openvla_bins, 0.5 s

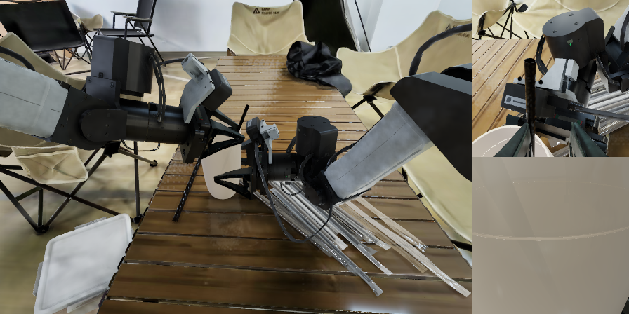R -23 20 511, -99 -1 13, 11 -58 81, 78. L -4 -42 423, 87 5 48, 30 72 -62, 28. Camera 387, -2 -81 -59

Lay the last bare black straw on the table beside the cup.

128 128 128 128 128 128 186 130 128 129 128 129 128 68
